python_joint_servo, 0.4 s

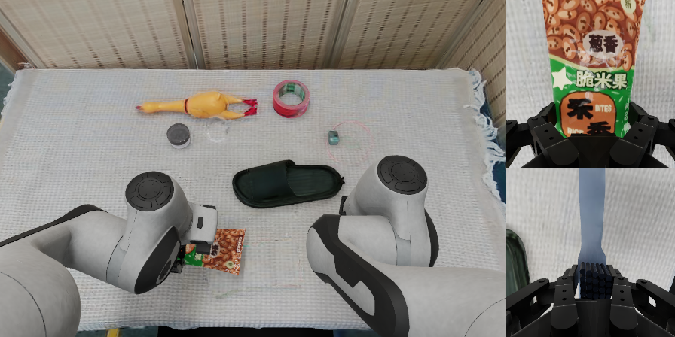R joints 26 0 -23 -149 0 148 37, 432 -227 108, -2 0 -100, -98 -19 2, 32. L joints -24 1 8 -153 2 153 30, 398 139 82, -2 2 -100, -100 4 2, 79. Camera 224 -29 893, 42 2 -91, 6 -100 0
right.servo_j([0.456, -0.008, -0.400, -2.603, -0.008, 2.579, 0.653])
right.gripper.move(0.032)
left.servo_j([-0.410, 0.018, 0.136, -2.669, 0.027, 2.664, 0.519])
left.gripper.move(0.079)

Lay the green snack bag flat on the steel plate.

right.servo_j([0.514, 0.010, -0.331, -2.635, -0.029, 2.644, 0.812])
right.gripper.move(0.000)
left.servo_j([-0.325, -0.114, 0.221, -2.774, 0.060, 2.661, 0.638])
left.gripper.move(0.068)
